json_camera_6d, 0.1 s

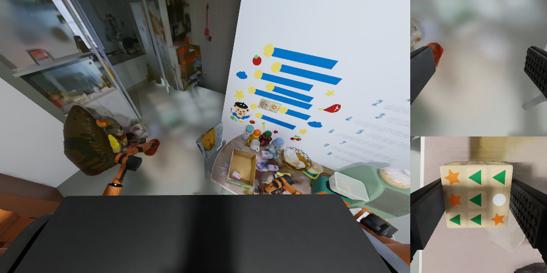R 415 477 926, -1 62 79, 33 -74 59, 48. L -405 38 857, -2 -19 98, 100 1 2, 73. Base. Camera 1059, 0 -62 -78
{"right": {"position": [0.415, 0.477, 0.926], "rotation": [-0.942, -0.270, 0.198, 0.335, -0.739, 0.585], "gripper": 0.048}, "left": {"position": [-0.405, 0.038, 0.857], "rotation": [0.012, -0.981, -0.195, 1.000, 0.007, 0.023], "gripper": 0.073}, "base": [0.000, 0.000, 0.000]}

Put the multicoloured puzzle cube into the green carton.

{"right": {"position": [0.411, 0.474, 0.919], "rotation": [-0.945, -0.265, 0.193, 0.328, -0.739, 0.589], "gripper": 0.042}, "left": {"position": [-0.405, 0.038, 0.857], "rotation": [0.011, -0.981, -0.195, 1.000, 0.007, 0.023], "gripper": 0.073}, "base": [0.000, 0.000, 0.000]}
